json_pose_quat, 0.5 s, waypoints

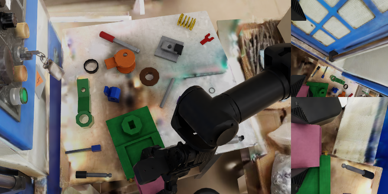R 270 -82 20, 16 36 -92, 92 -40 0, 90. L 265 234 528, 54 -9 -84, -16 -99 0, 108. Camera 169 35 1039, 26 -26 -93, -71 -71 0
{"right": {"position": [0.270, -0.082, 0.020], "rotation": [0.112, -0.820, -0.535, -0.169], "gripper": 0.090}, "left": {"position": [0.265, 0.234, 0.528], "rotation": [0.024, 0.956, -0.077, 0.282], "gripper": 0.108}}

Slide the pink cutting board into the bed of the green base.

{"right": {"position": [0.270, -0.082, 0.022], "rotation": [0.110, -0.820, -0.534, -0.177], "gripper": 0.105}}
